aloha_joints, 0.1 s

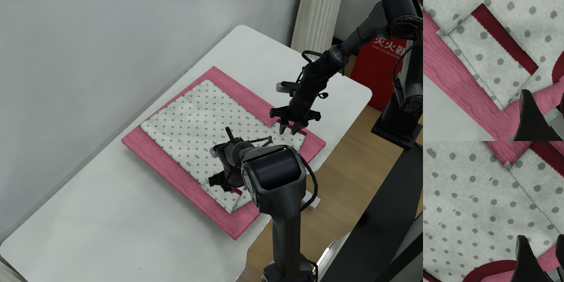R joints 34 104 -41 6 22 80, 239 -123 152, 12 14 -98, -76 -62 -18, 31. L joints -30 105 -49 -11 32 22, 249 118 149, 1 -17 -99, -70 -70 12, 32. Camera -43 617 1222, 34 -44 -83, -80 -60 -1
[-0.530, 1.837, -0.860, -0.194, 0.558, 0.379, 0.32, 0.600, 1.822, -0.724, 0.107, 0.376, 1.398, 0.31]

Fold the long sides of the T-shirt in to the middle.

[-0.535, 1.924, -1.032, -0.091, 0.681, -0.011, 0.32, 0.553, 1.927, -0.895, -0.293, 0.425, 1.416, 0.32]
